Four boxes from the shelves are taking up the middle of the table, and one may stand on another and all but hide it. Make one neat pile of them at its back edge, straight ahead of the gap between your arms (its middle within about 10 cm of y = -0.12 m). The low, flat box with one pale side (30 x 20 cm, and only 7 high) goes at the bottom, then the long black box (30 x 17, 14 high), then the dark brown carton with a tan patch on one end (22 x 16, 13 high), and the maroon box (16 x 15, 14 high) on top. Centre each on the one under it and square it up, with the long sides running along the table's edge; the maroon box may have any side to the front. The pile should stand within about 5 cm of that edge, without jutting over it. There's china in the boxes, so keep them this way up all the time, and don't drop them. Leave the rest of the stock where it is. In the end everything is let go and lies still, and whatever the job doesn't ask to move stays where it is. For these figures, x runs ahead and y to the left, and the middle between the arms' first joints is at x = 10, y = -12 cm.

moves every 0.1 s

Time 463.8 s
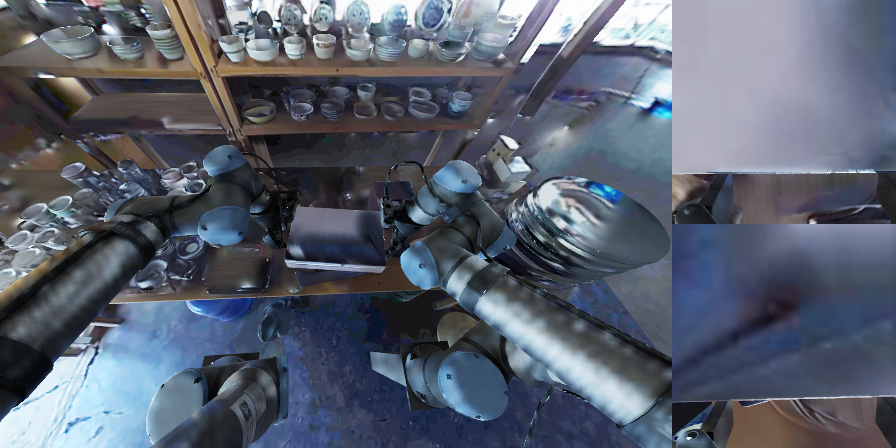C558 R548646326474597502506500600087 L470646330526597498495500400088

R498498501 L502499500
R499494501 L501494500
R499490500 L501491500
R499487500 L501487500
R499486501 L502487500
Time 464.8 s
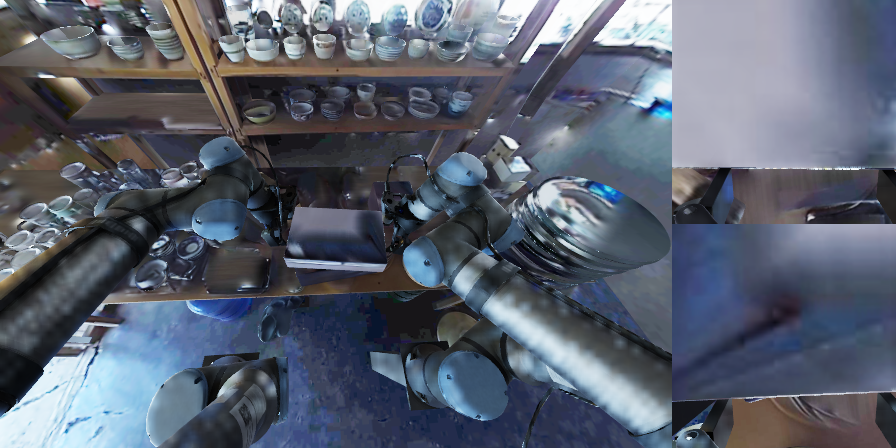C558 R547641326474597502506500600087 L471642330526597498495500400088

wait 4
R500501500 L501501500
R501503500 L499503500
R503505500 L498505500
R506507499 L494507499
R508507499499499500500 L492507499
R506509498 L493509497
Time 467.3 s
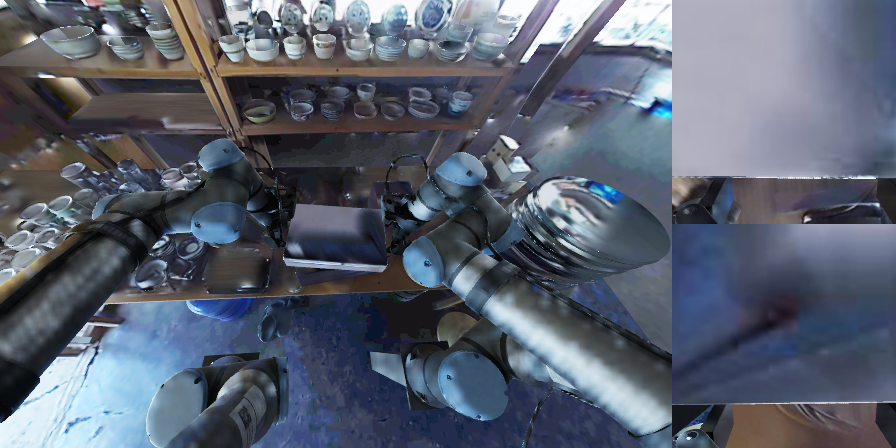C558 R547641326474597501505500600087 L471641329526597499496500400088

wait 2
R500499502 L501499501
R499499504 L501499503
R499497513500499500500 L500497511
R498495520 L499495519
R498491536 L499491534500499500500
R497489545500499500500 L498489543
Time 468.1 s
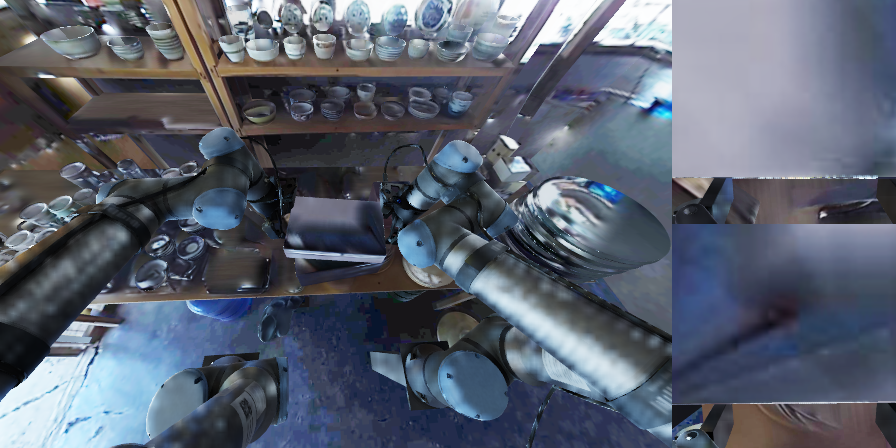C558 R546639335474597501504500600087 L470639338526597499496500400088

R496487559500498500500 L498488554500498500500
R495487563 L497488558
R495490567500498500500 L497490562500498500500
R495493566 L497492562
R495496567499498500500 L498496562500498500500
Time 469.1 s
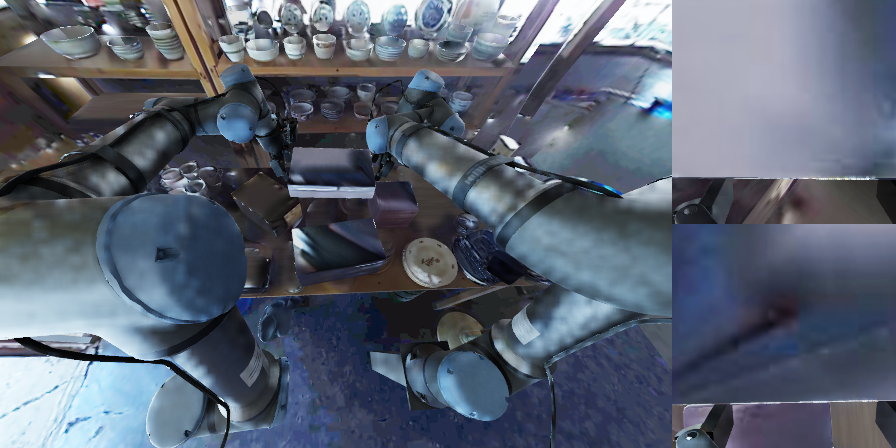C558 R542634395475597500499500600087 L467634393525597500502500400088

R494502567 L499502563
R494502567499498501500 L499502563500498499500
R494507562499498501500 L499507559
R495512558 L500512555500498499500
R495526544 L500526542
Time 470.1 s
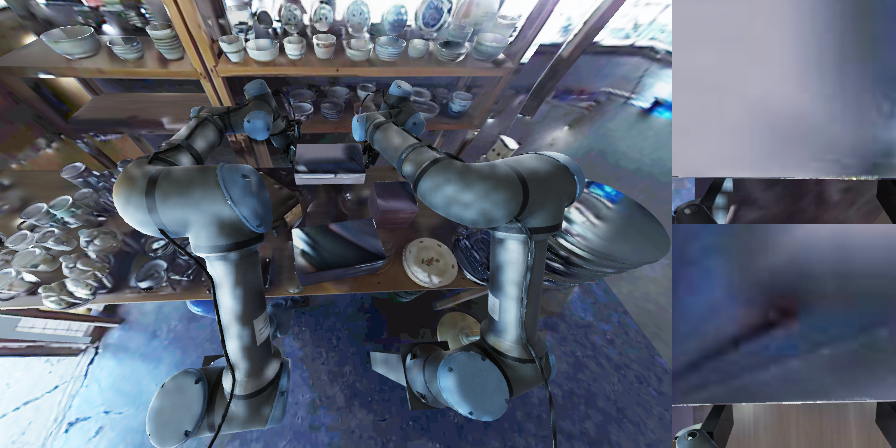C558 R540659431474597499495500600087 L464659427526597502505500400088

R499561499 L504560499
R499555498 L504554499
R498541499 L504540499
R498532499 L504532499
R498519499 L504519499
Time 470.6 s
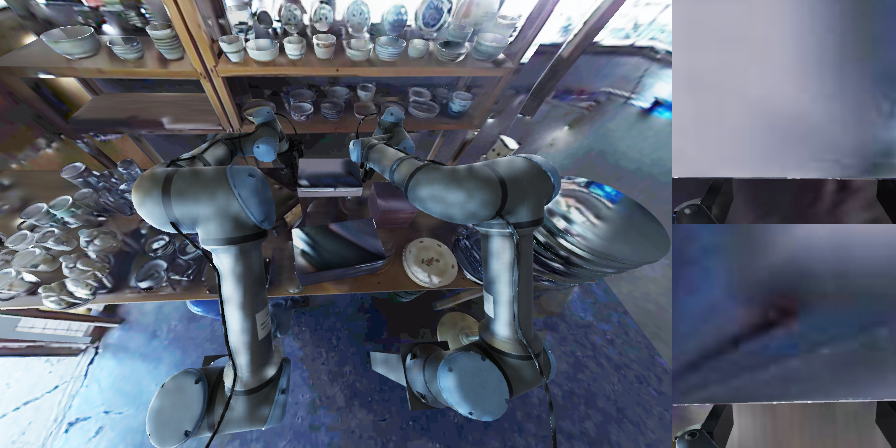C558 R540678431474597499495500600087 L464678426526597502505500400088

R498513498 L504514499
R499507498 L503507499
R499505499 L502505499
R502504499 L500502499
R504503499 L497502499
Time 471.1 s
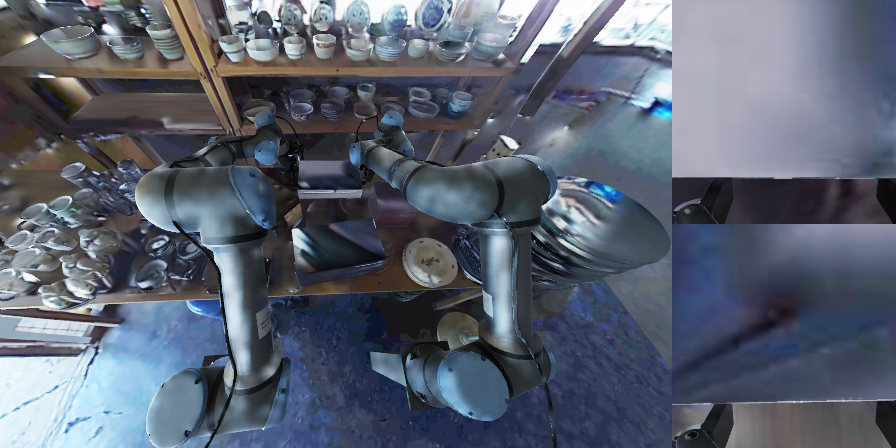C558 R540681430474597499495500600087 L464681426526597502505500400088

R509502499 L492502499
R514502500 L487501499
R521501500 L480500498
R523499500 L477498498
R518498500 L481498498
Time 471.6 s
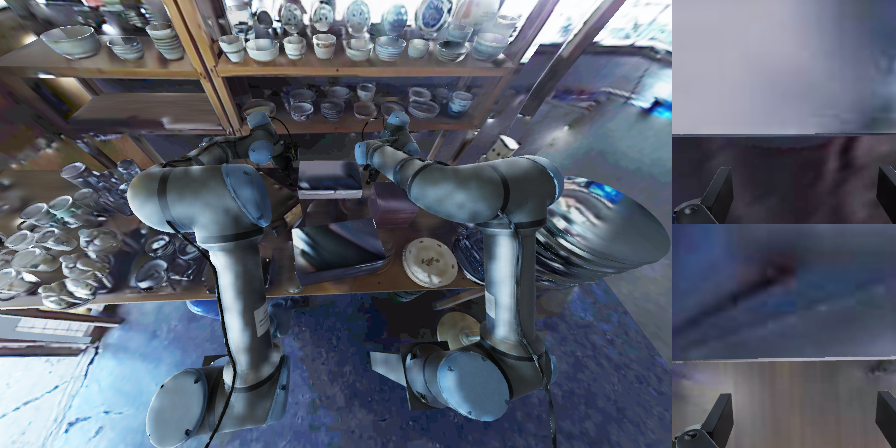C558 R546681431474597499495500600087 L458681426526596501505500400088

R512498499 L488498499
R506500499 L495500499
R504499499 L497500499
R503501499 L498500500
R503501499 L498500500
R503501499 L498500500
R502501499
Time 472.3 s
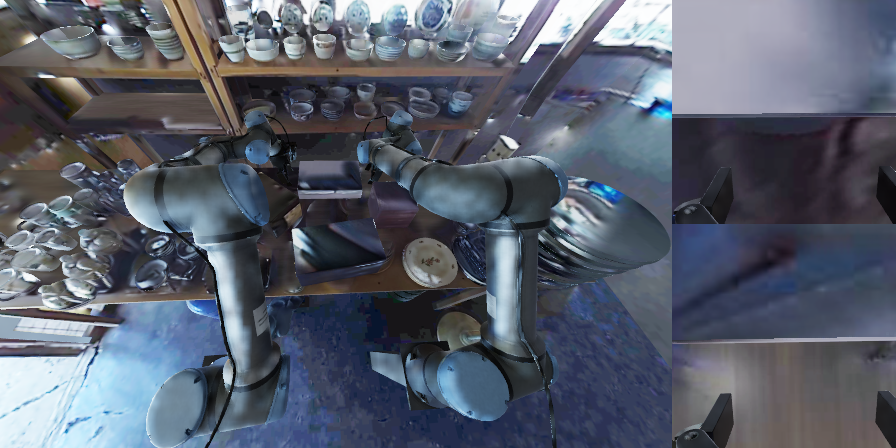C558 R548681431474597498495500600087 L456681426526597501505500400088

R502501499
hold
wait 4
R500497500 L500497500
R500495500 L500495500
R500482500 L500481500
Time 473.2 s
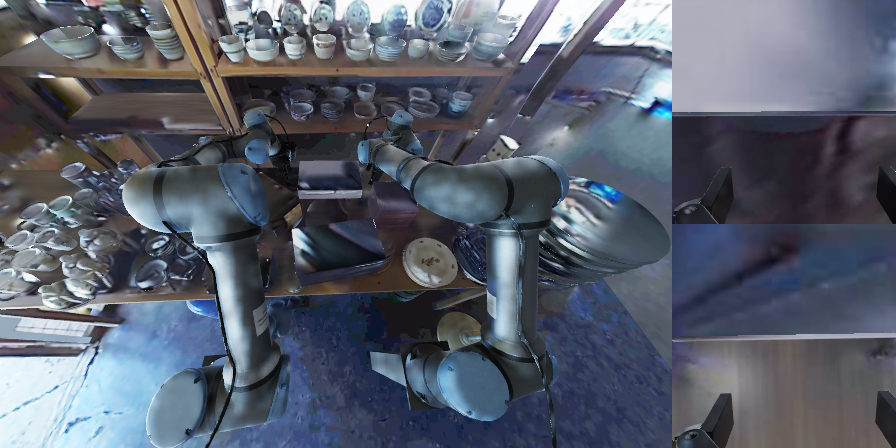C558 R549680430474597498495501600087 L456680426526597501505500400088

R500471501 L500468501
R500450501 L500446501
R500440501 L500434500
R500431498 L500428494
R500433496 L501432488
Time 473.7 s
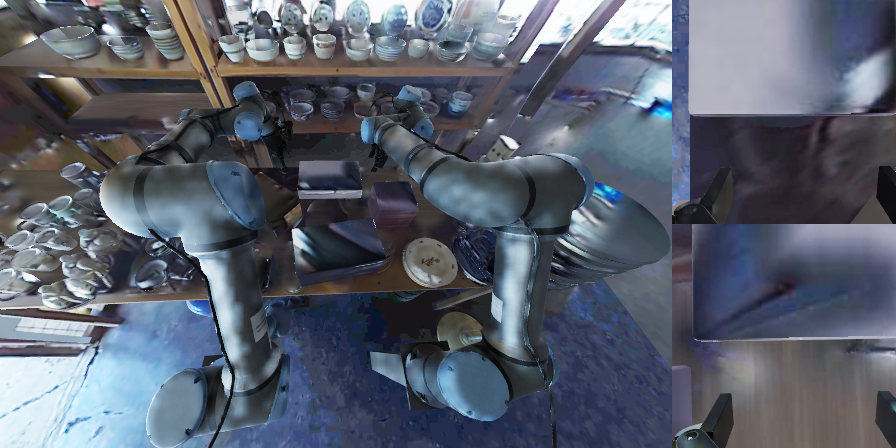C558 R549657430474597498495501600087 L456655424526597501505500400088

R501445482502499501500 L502449469500498499500
R501457470503498502500 L504463455500498498500
R502476450504497504500 L506482435500497497500
R502485441504496504500 L506491428501497496500
R504495431504496505500 L507498421501496496500
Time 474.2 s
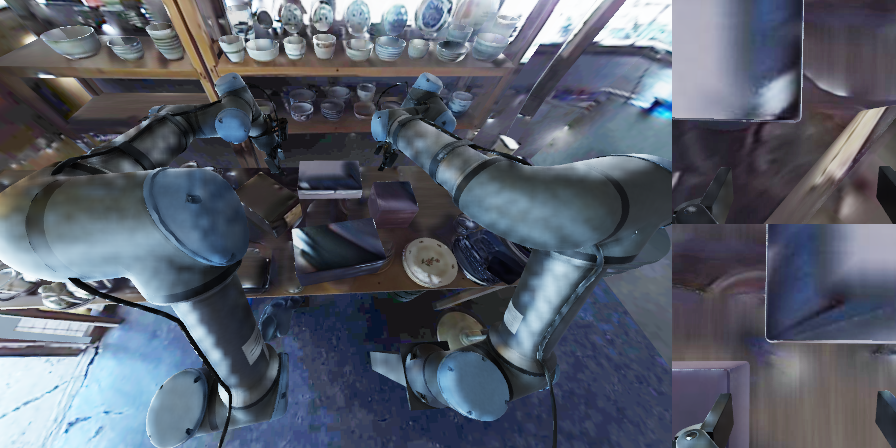C558 R550643411470596501492496600087 L458643400530595502509500400088

R504496429504496504500 L506499420501496496500
R504499427504496505500 L507499420501497496500
R503499428505496505500 L507499419501497496500
R503499428505496505500 L507499420501497496500
R504498428504496505500 L507499420500496497500
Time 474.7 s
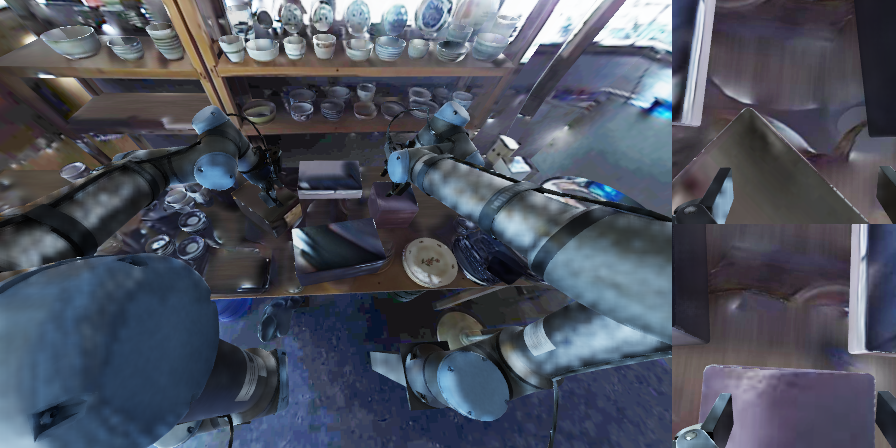C558 R553642379464593505486489598087 L461642363535593505514500401088

R504498428504496504500 L506500420500496496500
R504499428504496505500 L507499420500497496500
R503499431505496504500 L507500422501497496500
R504499433504496505500 L507499425501497497500
R503499445504497504500 L505500438501497497500
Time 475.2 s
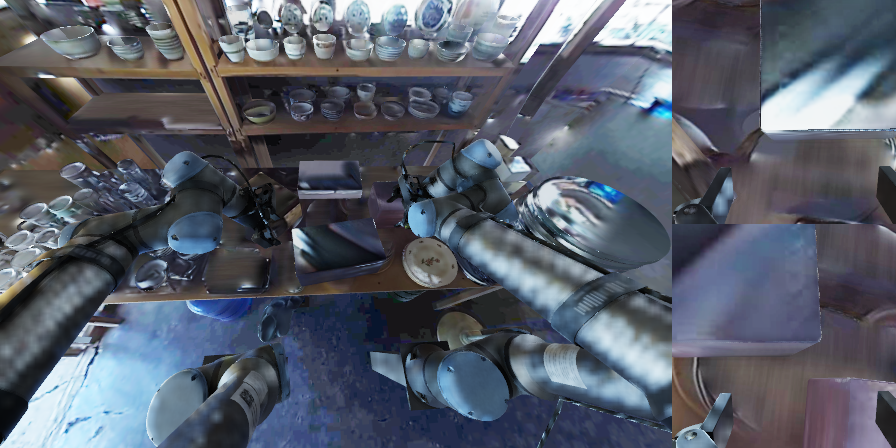C558 R555642350458590508482482597087 L464642331539592508519500402088

R502499456503497503500 L504500451500498498500
R500499475 L502500472
R499499486 L502500484
R499500496 L500500496
R499501498 L500501498
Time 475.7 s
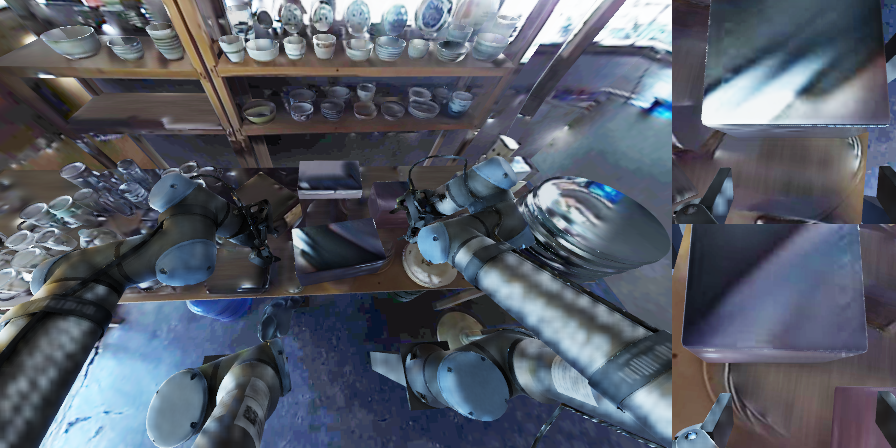C558 R556642338455589510480479596087 L465642318541591509520500402088

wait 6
R499502500 L501502500
R499505500 L502505501
R496516499500501501500 L504516503
R493526498 L506526504500501499500
R491539497 L508539504
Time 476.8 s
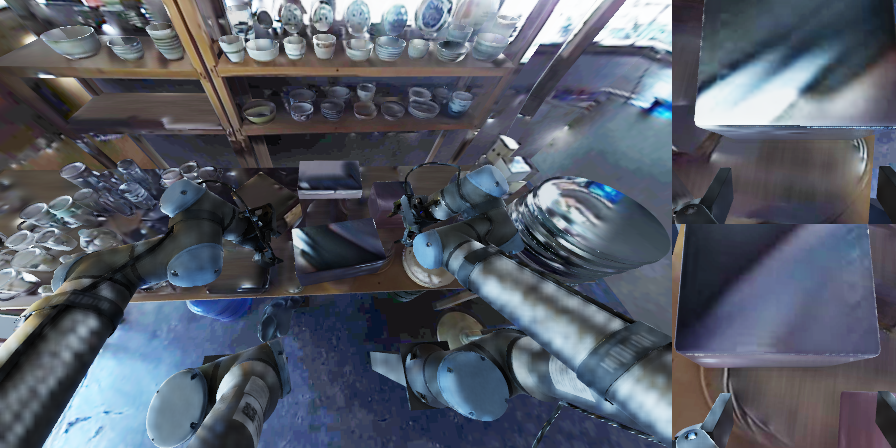C558 R554648337454588510481479596087 L466649319541591508520500402088

R491545497 L508545504
R493546498 L509545503
R493542498 L508541502
R492529499 L510529502
R490520498 L511520502
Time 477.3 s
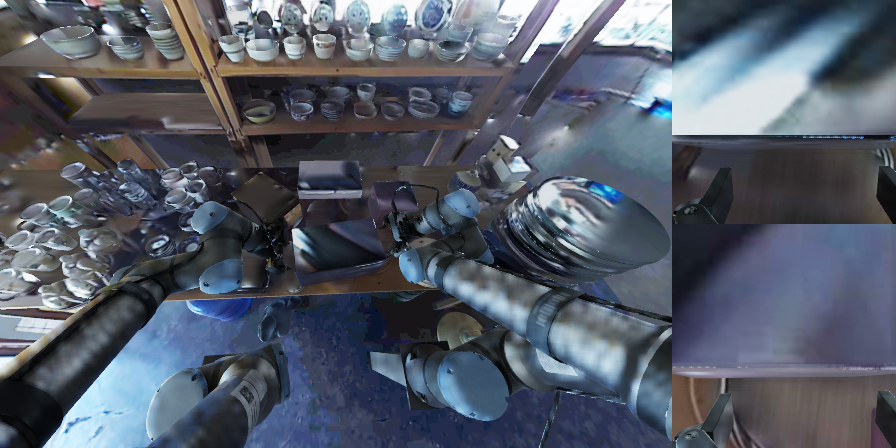C558 R550666336454588510481479596087 L470666320542591508520499402088

R490508498 L511508502
R491504498 L510503502
R494501499 L507500502
R495500499 L506499502
R497499499 L503498501
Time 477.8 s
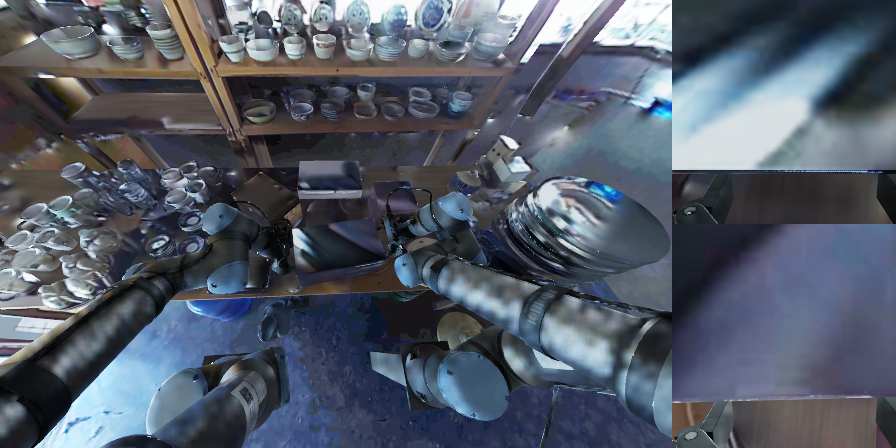C558 R547667336455589510481479596088 L473668320541591508520499402088

R498498499 L502496501
R499493499 L502492501
R498489500 L501488502
R498486501 L501486502
R498487501 L501487502
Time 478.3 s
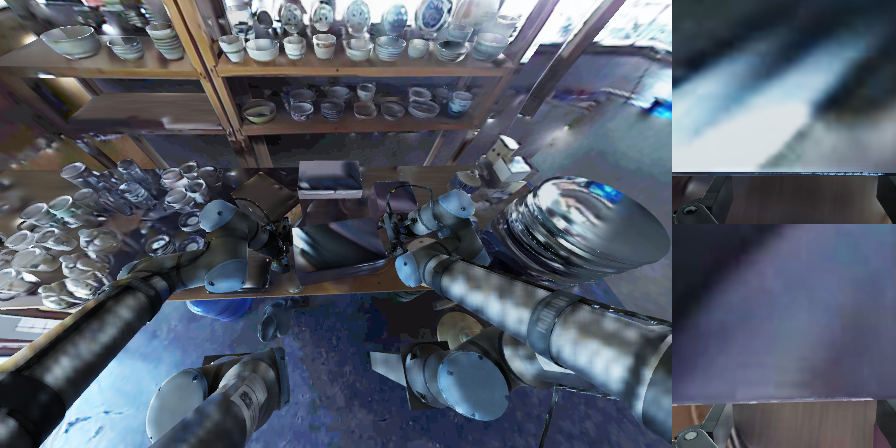C558 R547664335455589510481480596088 L473664320541591507520499402088

R498490501 L501490502
R498493501 L501494502
R498496501 L501497501
R499497501 L501497501
R499497501 L501498501
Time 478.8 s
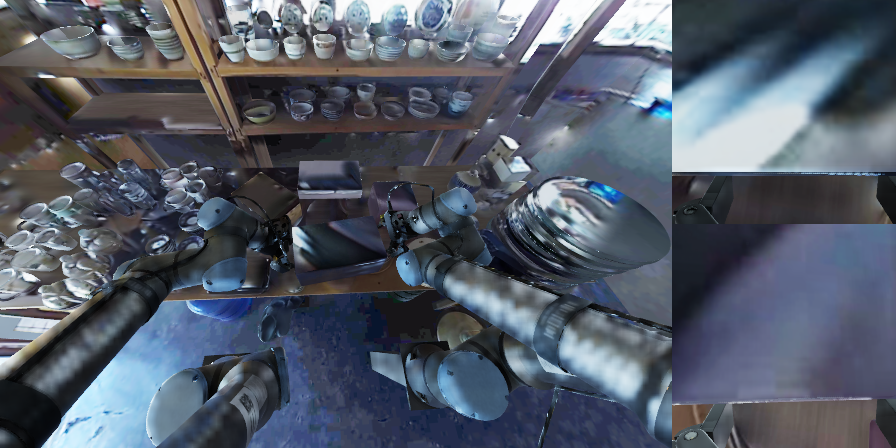C558 R547663335455589510481480596088 L473663320541591507520499402088

R498497501 L501498501
R498497501 L501498502
R498497501 L501498502
R498498501 L501498502
R499498501 L501498502
R499498501 L501499501
R499498501 L501499501
R498498501 L501499501
R498498501 L501498501
R498498501 L501498501
R498496501 L502497501
R498495501 L502495502
R498485500 L502486502
R498477500 L501477502
R498459501 L501460501
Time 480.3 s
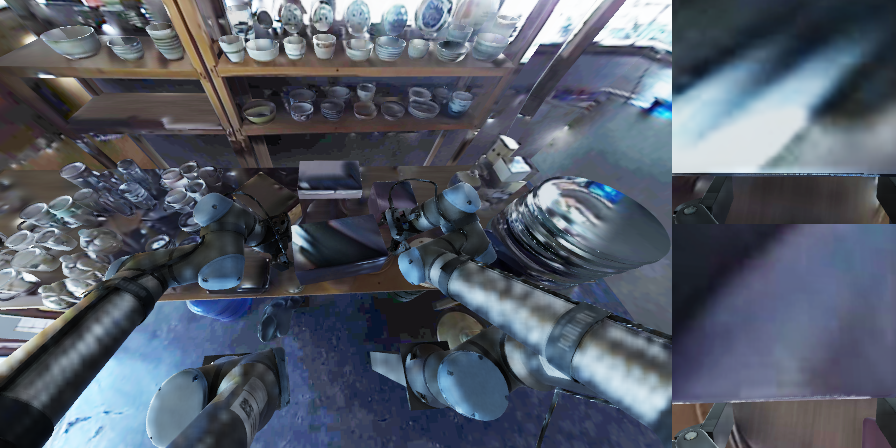C558 R547658335455589510481480596088 L474658320541591507520499402088

R498450501 L501450501
R498437502 L501438502
R498433501 L501434502
R498434506500501500500 L501435508501501500500
R498439511 L501440513
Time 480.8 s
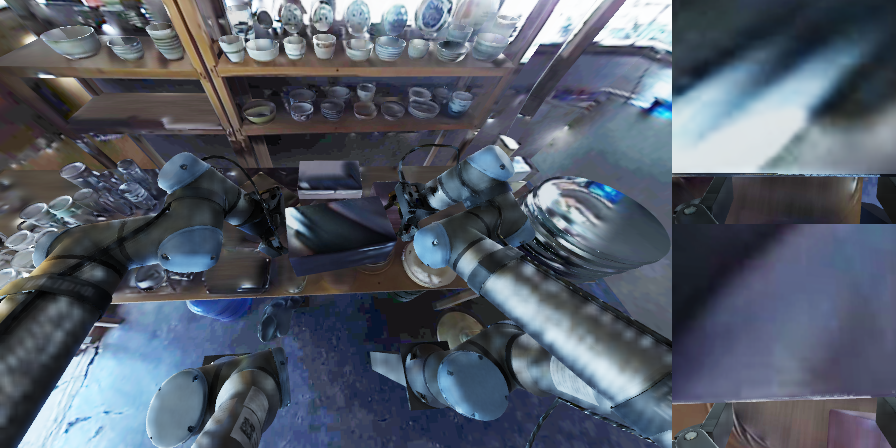C558 R547634336455589510481480596088 L473634321541591507520499402088

R497455524 L500455527
R496465533501501501500 L499466537501502500500
R495481547501502501500 L498482553
R494488554 L497489560501503500500
R494496560500502500500 L497497567500503499500
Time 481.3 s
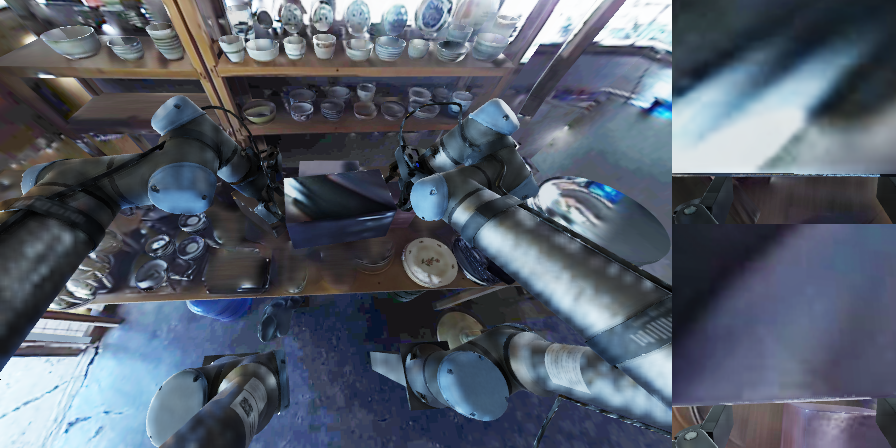C558 R545620355456589512484479597088 L472620342541591507517500401088

R493497561500502501500 L497497568500503499500
R494499562500503501500 L498499570500503499500
R494499563500503501500 L498498569
R493498563 L498499570501503500500
R493498562500502500500 L498498569501503500500
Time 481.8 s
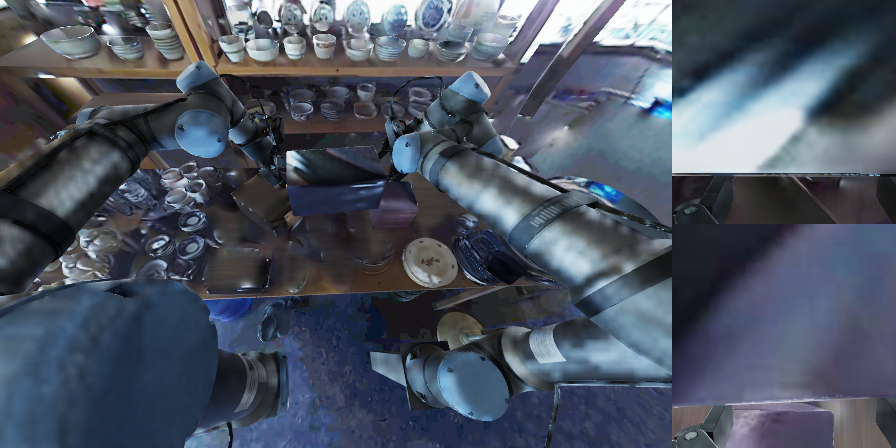C558 R543620383456589513488480597088 L469620373541591505513500401088

R493498561500502500500 L499499569500504499500
R493498562500503500500 L499499569500503499500
R494498563 L500499569500503499500
R493499562500503501500 L500499569501503500500
R493501560 L500501567500503499500
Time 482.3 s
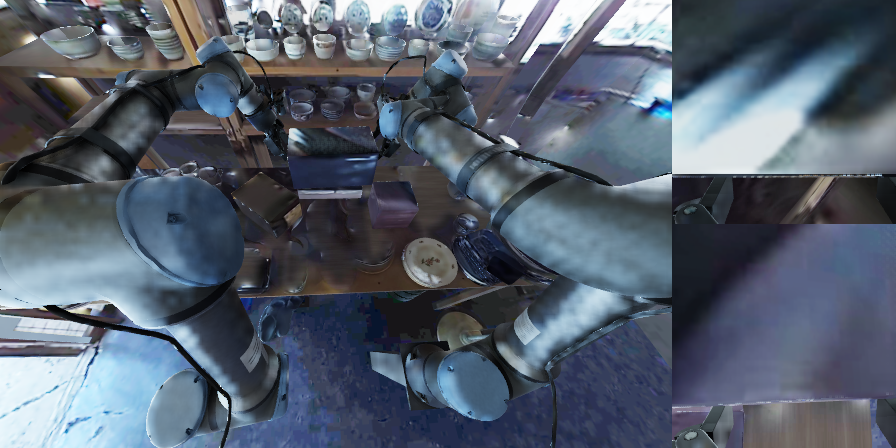C558 R541620410457589515492480598088 L467620404541591503509500400088

R492503558500503501500 L500503565500503499500
R493512550 L501513555
R494520542 L502521547501502499500
R495536527500501500500 L504536529
R496543519 L504544520
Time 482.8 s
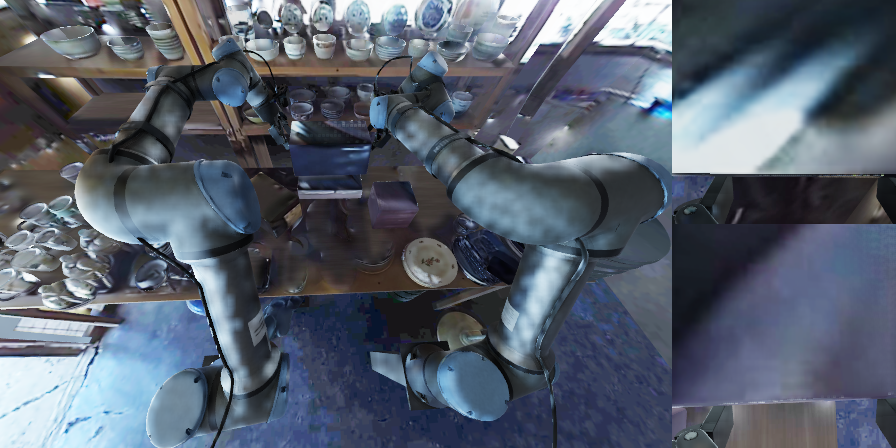C558 R539630430457589516495480598088 L465630425542591502506500400088

R497549507 L505549508
R496548503 L505548504
R497537500 L506537500
R497528500 L506528500
R497515500 L506516500
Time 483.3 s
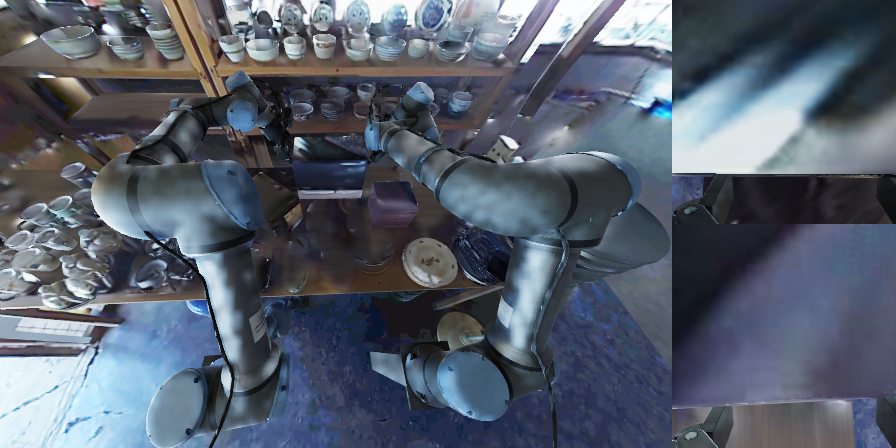C558 R539647431457589516495480598088 L465647426542591503506500400088

R497510500 L506511500
R497506500 L505507500
R498504500 L504504500
R501502500 L501502499
R505501500 L498501499
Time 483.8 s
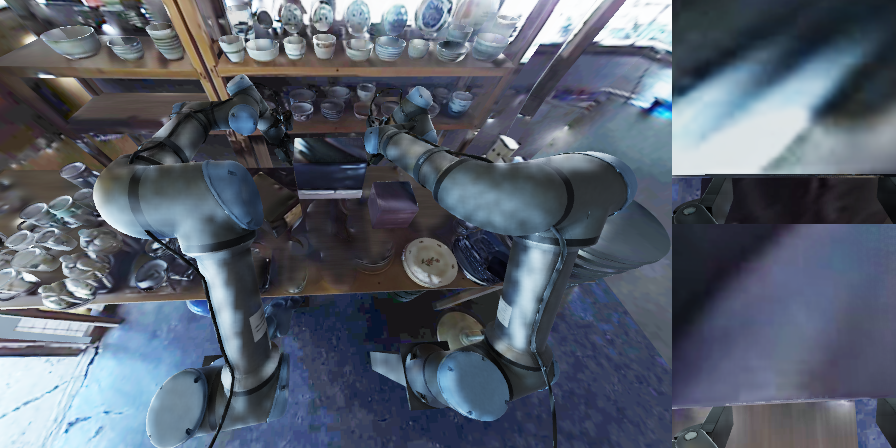C558 R539649431457589516495479598088 L465649426542591503506500400088

R510500500 L492501499
R515500501 L487499500
R520499501 L481498499
R522497501 L479496499
R517496501 L483496500
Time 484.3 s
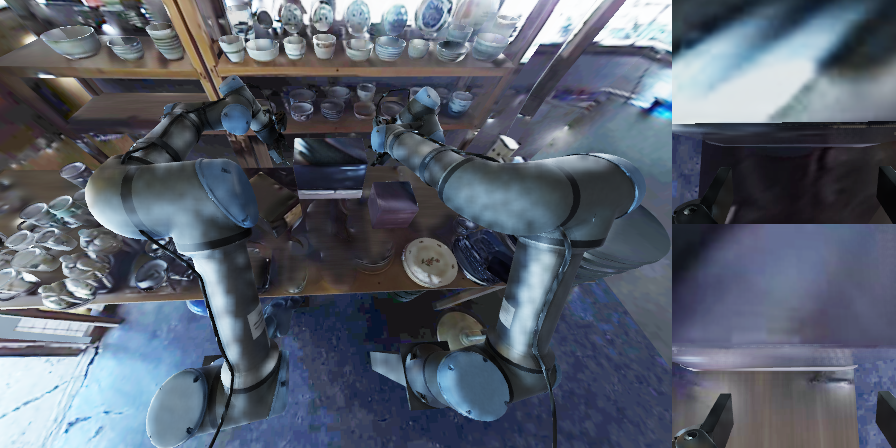C558 R546650431457589516495480598088 L459650426543590502506500400088

R511496501 L489496500
R505496501 L496497501
R503497501 L498497500
R501497500 L499497501
R501497500 L499497501
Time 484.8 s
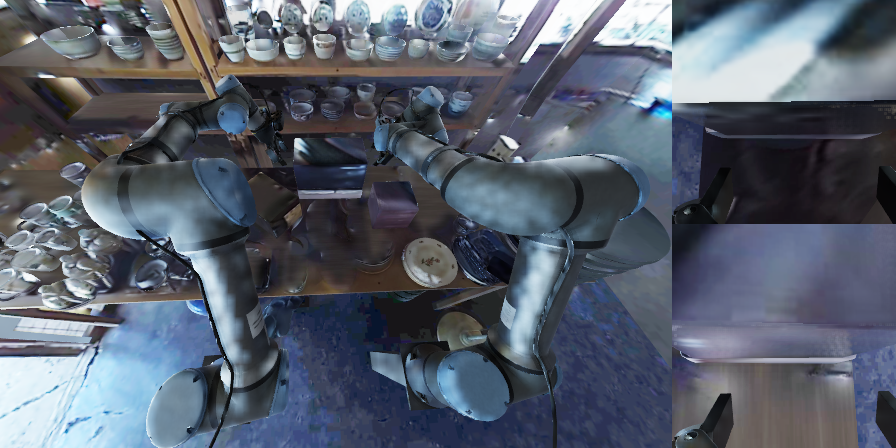C558 R548649431457589516495480598088 L457649426543590502506500400088

R501498500 L499498501
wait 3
R500497500 L499499500500501500500
R500495500 L498498499
R500480500 L494497497501504499500
R500468500 L489497494503505498500
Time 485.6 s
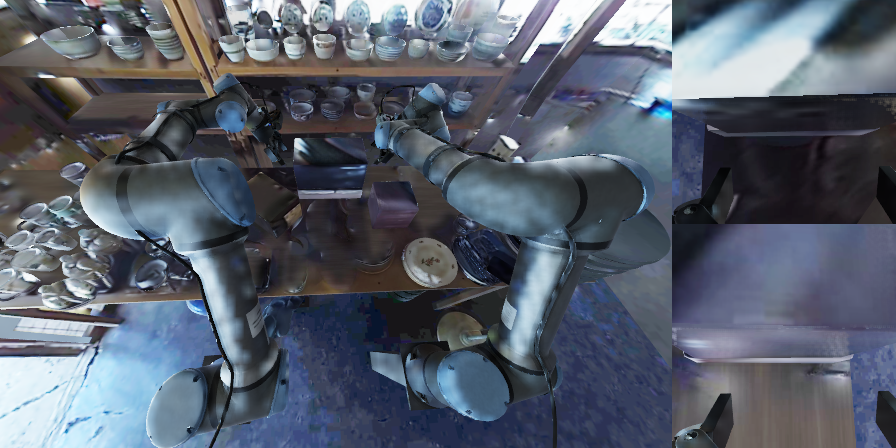C558 R548645431457589516495480598088 L455648425543590502503501400088

R494453495501501501500 L482494491505509497500
R488449490501503501500 L478493488506510496500
R473456477501506502500 L474491487506512495500
R462469468501509502500 L473491486506512494500
R448485455502512502500 L472490486506513494500
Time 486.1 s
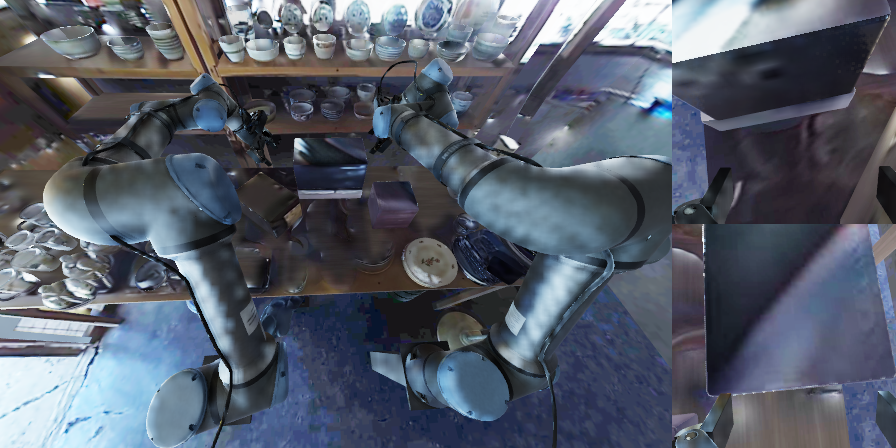C558 R538627423456587521504478598088 L445644420550587502487510401088

R442492450502513502500 L473491486507513494500
R438499446502514503500 L473492486507513495500
R438500447502514504500 L473494486507513495500
R439505447503514503500 L472497486506513495500
R439509447502514503500 L472499486507513494500
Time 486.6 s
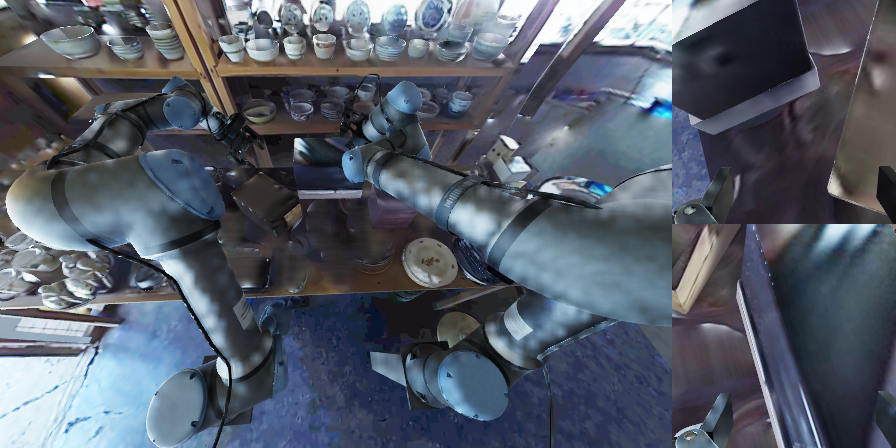C558 R514626402458585532523476594088 L433641415556583501470521407088

R440516447502514503500 L472501487507512494500
R440520448502514503500 L472505486507512494500
R441525448503514503500 L472506486506512494500
R441526449502514503500 L472507486506513494500
R444526450502513503500 L473506487506513495500
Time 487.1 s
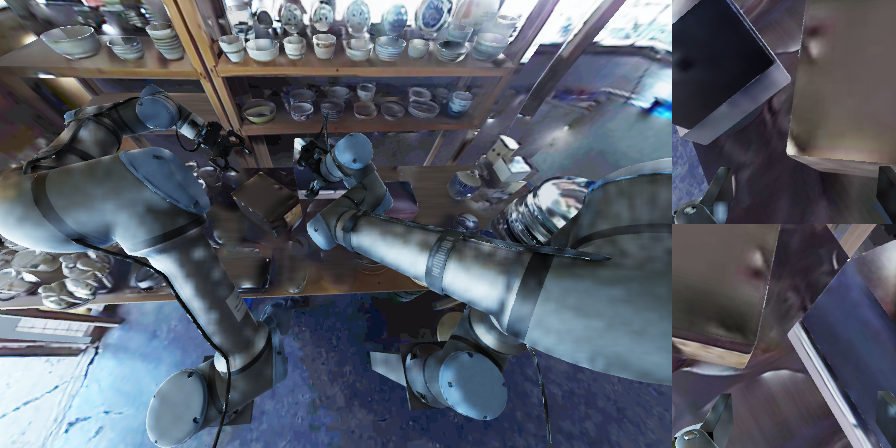C558 R485636376463581545546474585088 L419642408564577497454536419088

R445525451502512503500 L474506487506512495500
R456522460502510502500 L479506490505510496500
R464519468501508502500 L483505492504508496500
R480512482501505501500 L491504495502505498500
R488508489 L494503497
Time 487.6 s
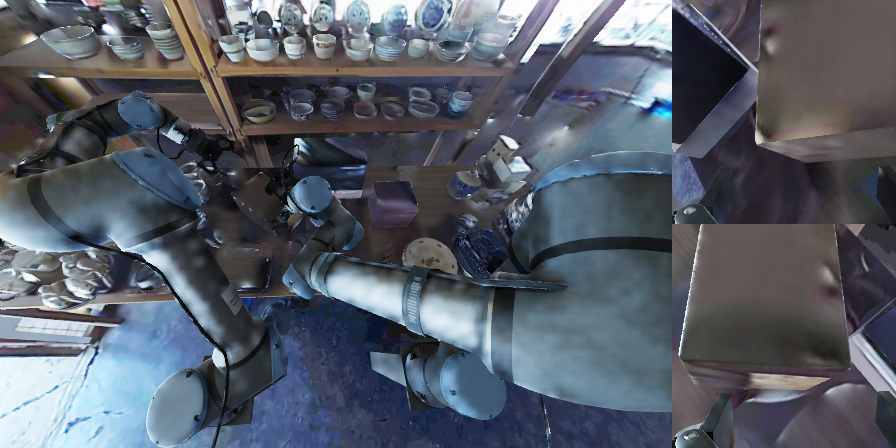C558 R468643361467579551558474577088 L411643404567574494446543428088

R497504497 L499503499
R498503498 L499502500
R500502500 L500503500
L500503500
L500503499
L500502499
L500502499
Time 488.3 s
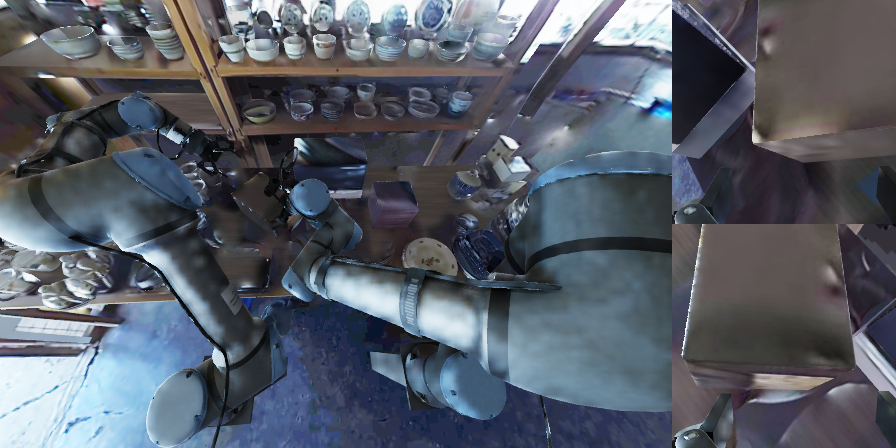C558 R468644361467579552558474577088 L411644404567574494446543428088

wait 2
R499503500 L501503500
R499505500 L502505499
R496516502 L504516497
R494525503 L506526495
R493539504 L508538494
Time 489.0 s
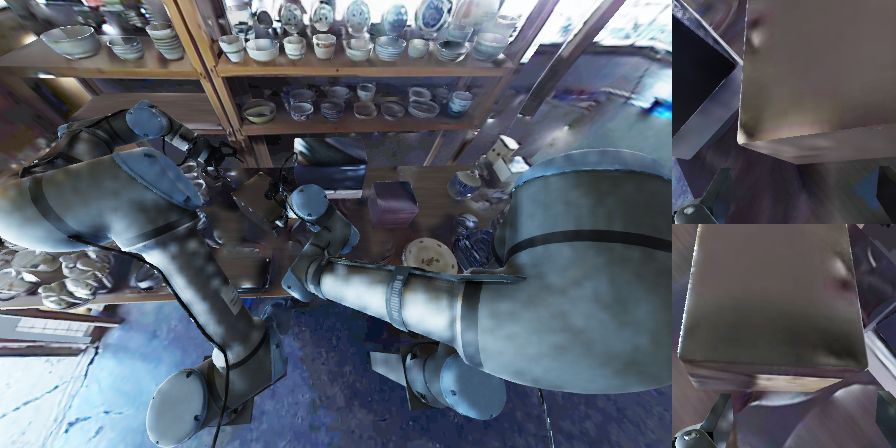C558 R466651362467579552558474577088 L412651403567574493446543428088

R494545504 L509543495
R494546504 L509544495
R494542505 L508541495
R493529506 L508529494
R492520507 L509519494
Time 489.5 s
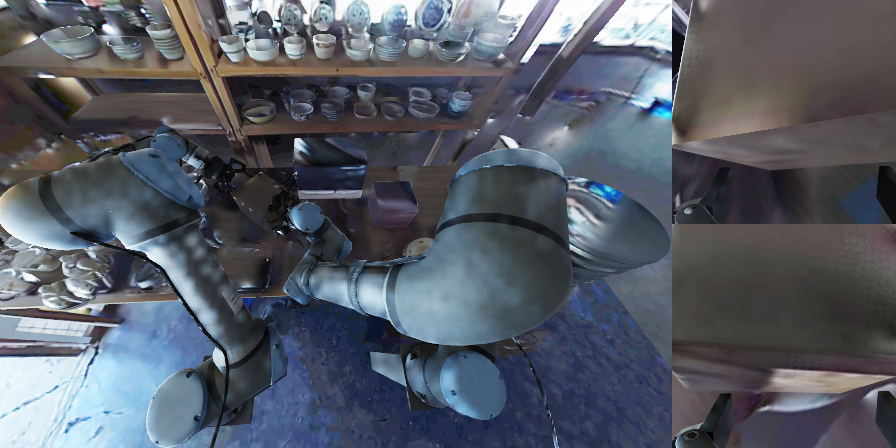C558 R463668364467579552558474577088 L415668400567574493446543428088

R491507506 L510508494
R492503505 L509501495
R494499504 L506497497
R496500503 L504497498
R498499502 L502497499
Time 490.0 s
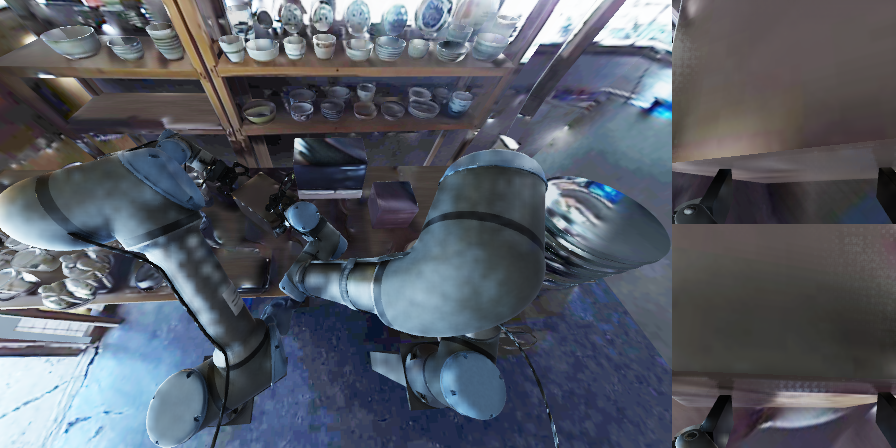C558 R461670365467579552558474577088 L418670398567574493446543428088

R499498501 L502496500
R499493501 L502492500
R499489501 L502488500
R499485501 L502485500
R498484501 L502485501
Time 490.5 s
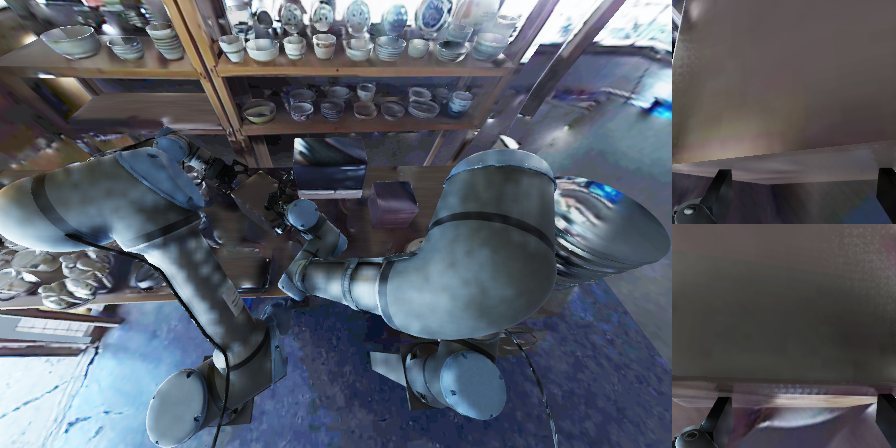C558 R461667365467579551558474577088 L418667398567574493446543428088

R498488501 L502489501
R498491501 L502492501
R499495501 L502496500
R499495500 L501496500
R499496501 L501497500
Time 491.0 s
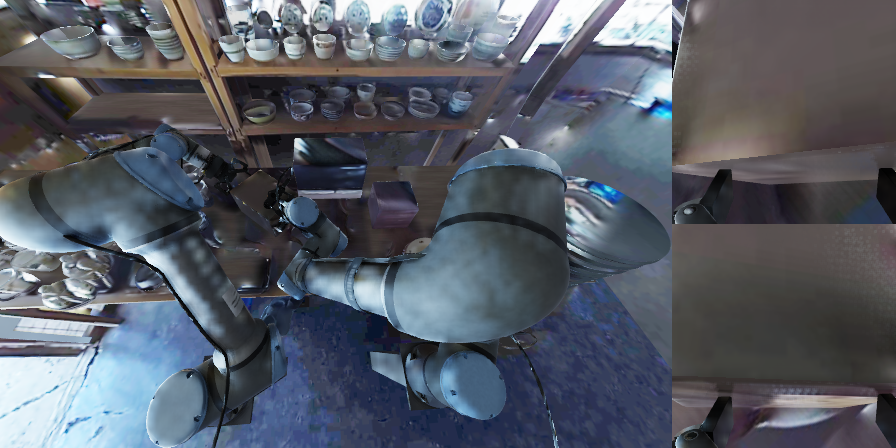C558 R461665366467579551558474577088 L418665398567574493446543428088

R498497500 L501497500
R499497500 L501498500
R499497500
R499497500
hold
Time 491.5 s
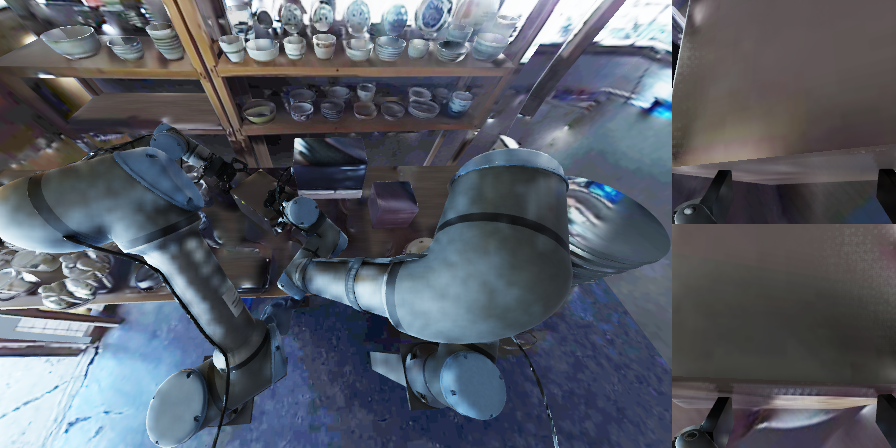C558 R461665366467579552558474577088 L418664398567574493446543428088

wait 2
R499498501 L501498500
R500496501 L501497500
R501487502 L502487501
R503478503 L503479502501499500500
R504462505500499500500 L504462503
R506451506 L505453503500498500500
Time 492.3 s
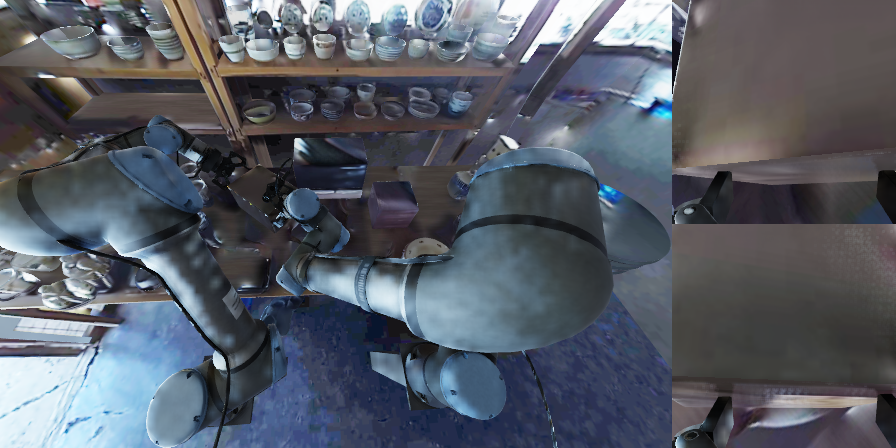C558 R462656367467579551557474578088 L419655399567574495446544428088

R508438507500498500500 L506440503499498500500
R509434508500497500500 L507435504500497500500
R509431509500497500500 L507431504
R509431509500497501500 L506431504500497500500
R510431509 L507432504500497500500
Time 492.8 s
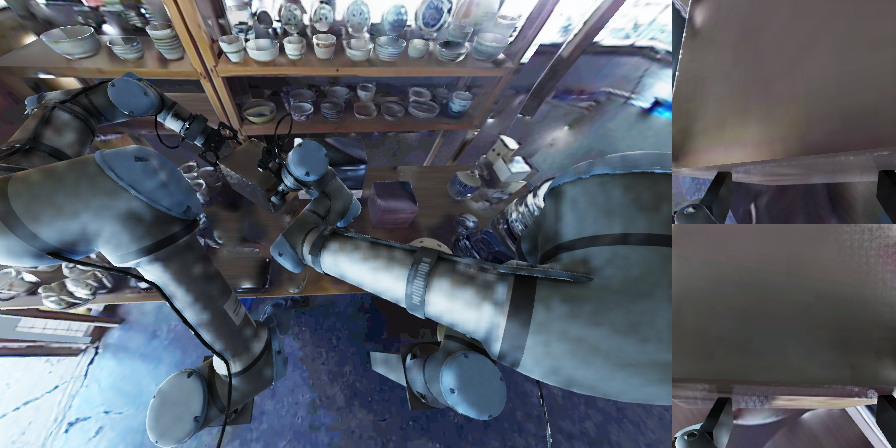C558 R466626370465579550554474580088 L422626400567574497449543426088

R510432509500497500500 L508433505500497500500
R515439513500496500500 L511440507500496500500
R519446516500494500500 L514447508500495500500
R529464525500492500500 L521464512500492499500
R534475531500490500500 L526474515500490500500
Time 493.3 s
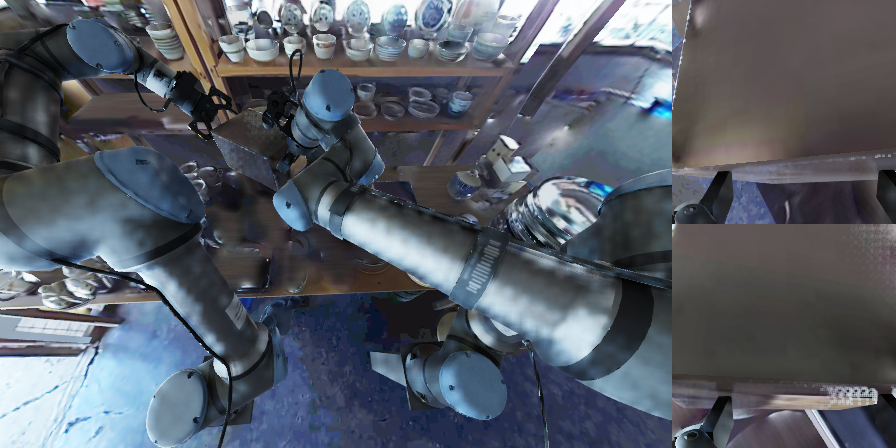C558 R474602378460579547547474584088 L428602404568574503456544422088

R543493539500488500500 L534491519500488500500
R547502543500487500500 L537500520500487500500
R550510546500486500500 L541508521500486500500
R549511548500485500500 L541510522500485500500
R549513548500485500500 L543512522500485500500
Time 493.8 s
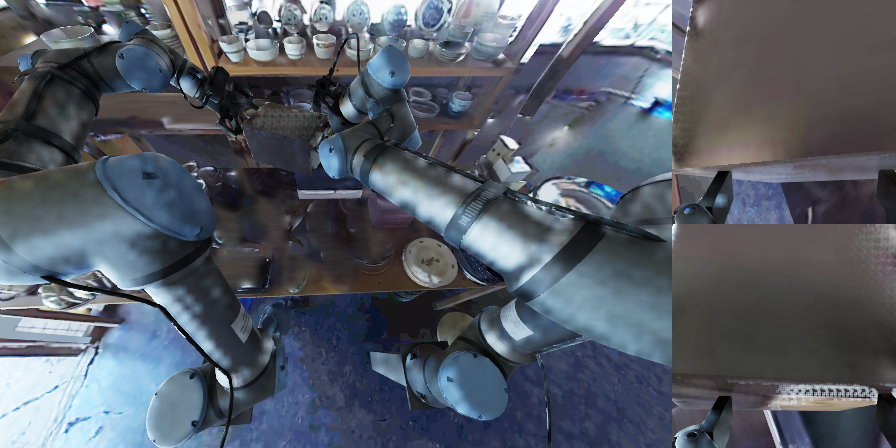C558 R496603397451579537529474592088 L445604414565574517473543414088

R548514547500485499500 L543512521500485499500
R548515547500486500500 L544511521500486499500
R547515547499485500500 L544511521500485500500
R546515547499486500500 L544512521500486500500
R544514545499486500500 L543513519500486500500
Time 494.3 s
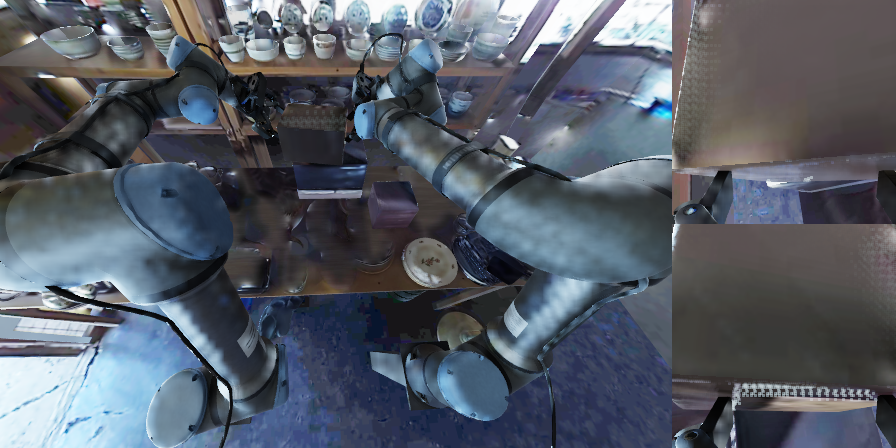C558 R517609418444579526507474596088 L464609423560574531493544410088

R536515538500488500500 L537513517500489500500
R531516532500490500500 L532516515500490500500
R519516521500493500500 L521516510500493500500
R513515514499496500500 L515515506500495500500
R504513505 L506512503
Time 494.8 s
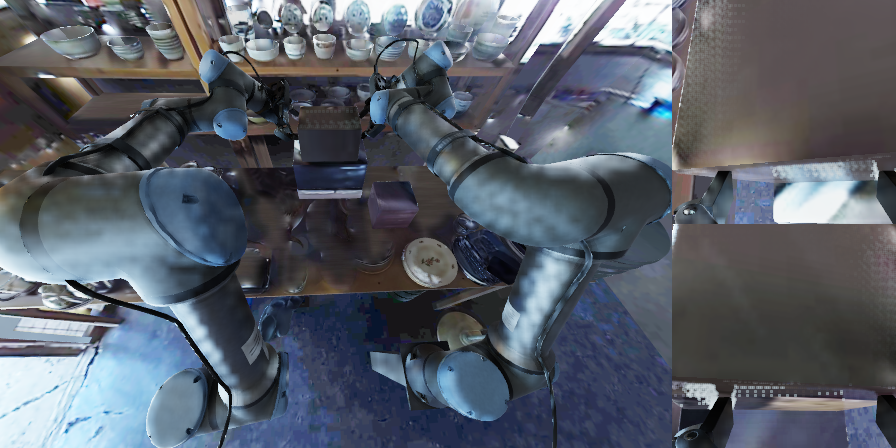C558 R528615430442579519496474596088 L475614428555574539504544410088

R502510502 L503510502
R499507500 L500508501
R500506500 L499506501
R502505500 L497505500
R504505499 L495505500
